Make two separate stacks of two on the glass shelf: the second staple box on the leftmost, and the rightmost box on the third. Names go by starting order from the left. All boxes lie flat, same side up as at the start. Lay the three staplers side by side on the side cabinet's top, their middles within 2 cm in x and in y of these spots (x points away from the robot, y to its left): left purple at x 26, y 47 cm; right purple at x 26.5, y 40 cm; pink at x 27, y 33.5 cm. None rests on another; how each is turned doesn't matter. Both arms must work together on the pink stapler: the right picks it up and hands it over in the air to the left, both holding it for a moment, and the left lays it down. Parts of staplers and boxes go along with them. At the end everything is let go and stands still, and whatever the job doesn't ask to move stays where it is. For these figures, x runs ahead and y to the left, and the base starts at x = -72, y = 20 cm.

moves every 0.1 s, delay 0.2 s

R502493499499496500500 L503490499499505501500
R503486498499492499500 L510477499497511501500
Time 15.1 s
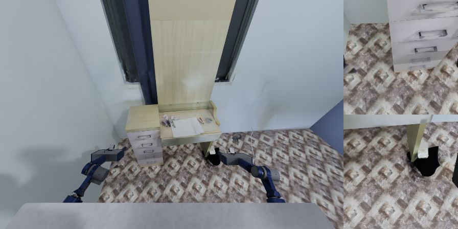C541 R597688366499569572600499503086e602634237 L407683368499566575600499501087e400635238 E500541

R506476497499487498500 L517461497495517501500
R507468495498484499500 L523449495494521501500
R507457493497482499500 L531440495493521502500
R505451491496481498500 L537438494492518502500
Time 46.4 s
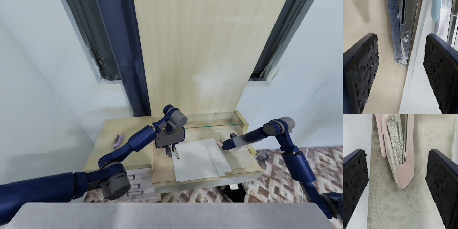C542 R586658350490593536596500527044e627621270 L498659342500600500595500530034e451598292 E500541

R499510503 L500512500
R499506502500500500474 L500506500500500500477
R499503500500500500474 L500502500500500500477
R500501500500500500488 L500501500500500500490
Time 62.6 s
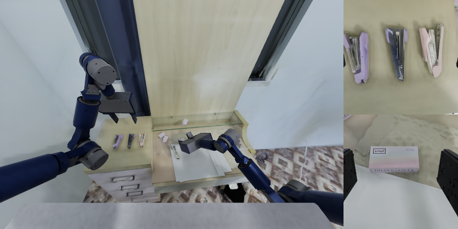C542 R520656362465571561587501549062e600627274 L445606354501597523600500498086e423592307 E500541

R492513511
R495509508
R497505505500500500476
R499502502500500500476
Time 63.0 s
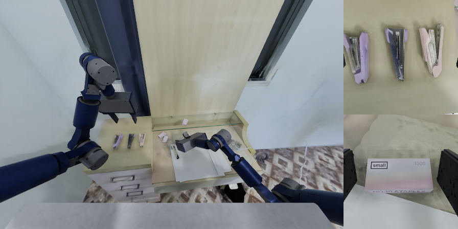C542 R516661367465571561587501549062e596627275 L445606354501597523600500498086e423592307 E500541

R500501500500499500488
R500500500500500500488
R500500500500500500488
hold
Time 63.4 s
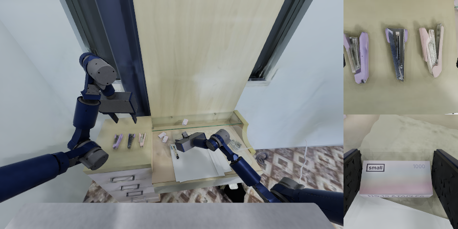C542 R515662368464571561587501550051e595626275 L445606354501597523600500498086e423592307 E500541

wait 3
R503491497500499500490
R506482495500497500490
R511472492500493500490
R516465490500490500490
R519460495500483500490
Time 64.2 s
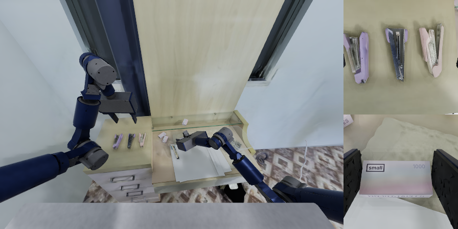C542 R517657366462571559585501553051e599625277 L445606354501597523600500498086e423592307 E500541

R520459499500477500490
R519461509501474501490
R515467515500471501490
R507475521499476500490
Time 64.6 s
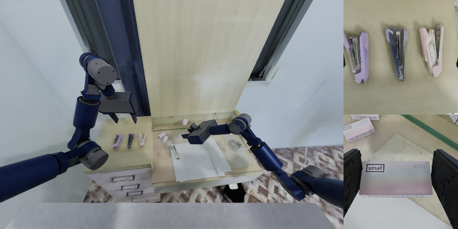C542 R523640364446571546565501576051e612615285 L445606354501597523600500497086e423592307 E500541

R500482525500481501490
R495491520500490501490
R496498515
R496499507
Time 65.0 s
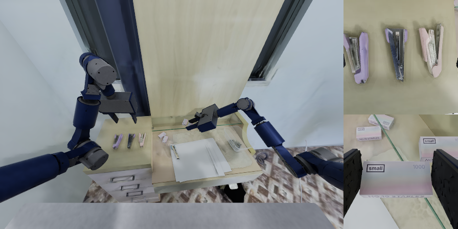C542 R526632372435571527538500593051e615603296 L445606354501597523600500498086e423592307 E500541

hold
hold
hold
hold
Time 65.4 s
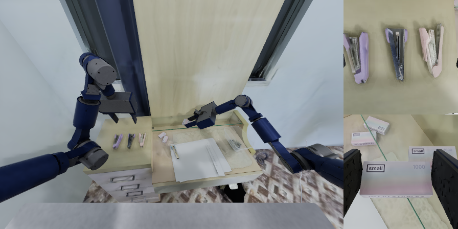C542 R525631376434571525537501593051e612601298 L445606354501597523600500498086e423592307 E500541

R496501511
R492501522
R490503526
R489505528
R493509517
R497510505
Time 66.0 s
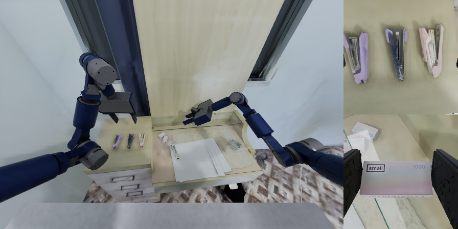C542 R522632385434571525537501593051e605597302 L445606354501597523600500498086e423592307 E500541

R499507500500500500516
R500503500500500500516
R500501500500500500507
hold
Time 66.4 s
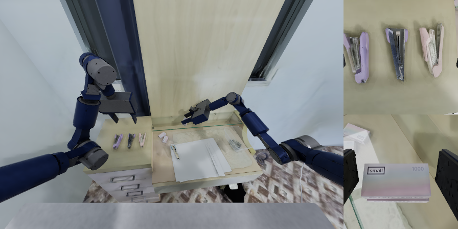C542 R521635388434571525537501593062e601596304 L445606354501597523600500498086e423592307 E500541

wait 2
R503491497
R506481494500501501500
R495486480503509503500
R483493467505516505500
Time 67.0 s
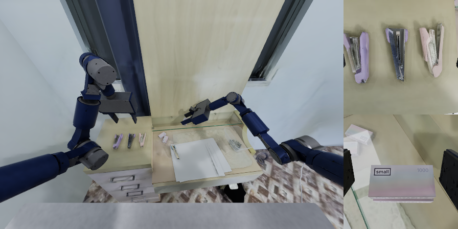C542 R521632386434570525537501593066e603597302 L445606354501597523600500498086e423592307 E500541

R473505453507521506500
R466507450509526508500
R460521459509527509500
R456529470509526508500
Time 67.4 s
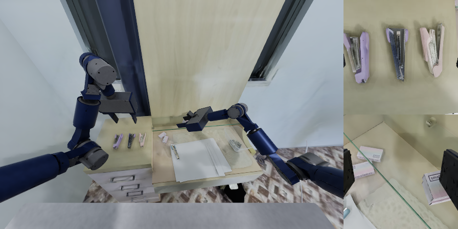C542 R514630373439562549562499578066e607611290 L445606354501597523600500497086e423592307 E500541

R472518483505515505500
R474522497505513504500
R467536506506518505500
R467537511504512504500e443506463
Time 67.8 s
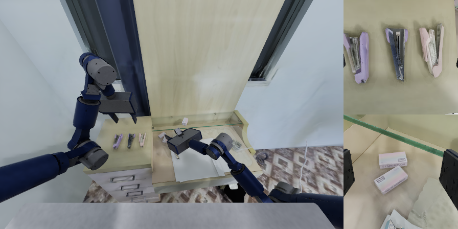C542 R499639363453550573584498555066e590629269 L445606354501597523600500497086e423592307 E500541

R477528521502505502500e464496491
R488519521501503501500
R493511514
R497505507
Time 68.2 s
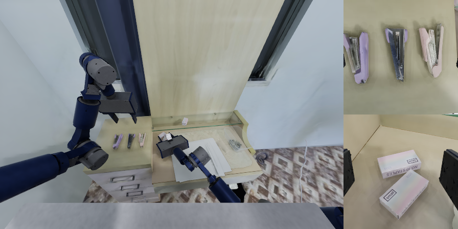C542 R488653369463545582591500541066e571631258 L445606354501597523600500498086e423592307 E500541

hold
hold
hold
R498506508
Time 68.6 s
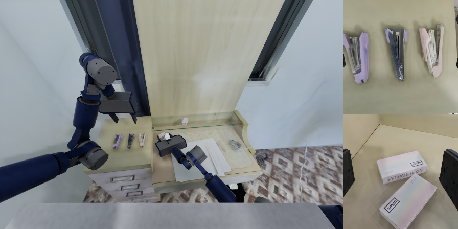C542 R487655371463544582591500541066e569630260 L445606354501597523600500498086e423592307 E500541

R496511517
R495512519
R494512517
R494510513
R495507511
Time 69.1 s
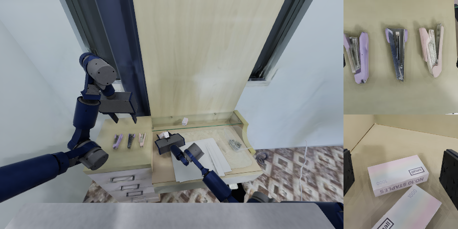C542 R485659378463544582591500541066e567628264 L445606354501597523600500498086e423592307 E500541

R497504506500501500479
R499501502500501500479
R499500500500500500492
R500499500500500500495
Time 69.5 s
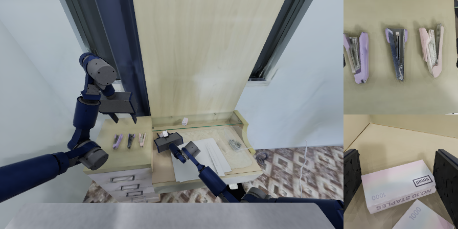C542 R484662381464544582591500540052e564625267 L445606354501597523600500498086e423592307 E500541

R502492497500500500495
R503485495500500500495
R503482491500500500505
R505482488
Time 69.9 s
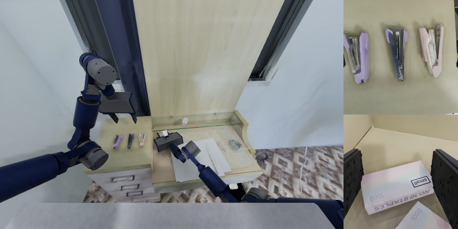C542 R484659381464544582592501540050e564626266 L445606354501597523600500498086e423592307 E500541

R506487487
R506492488
R503497493
R500500498
